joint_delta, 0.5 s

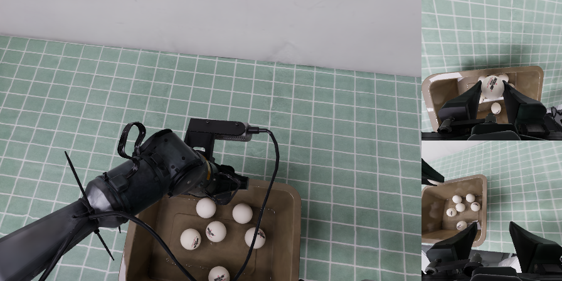R joints 74 46 -24 -36 56 93, 149 -183 140, 54 19 -82, 0 -98 -22, 63. L joints -42 103 -81 -4 54 -39, 303 14 131, 18 -20 -96, -4 -98 20, 39. Camera 131 -9 753, 37 6 -93, 13 -99 -1

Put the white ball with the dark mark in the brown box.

R494467534482506503501 L491491521476485494495
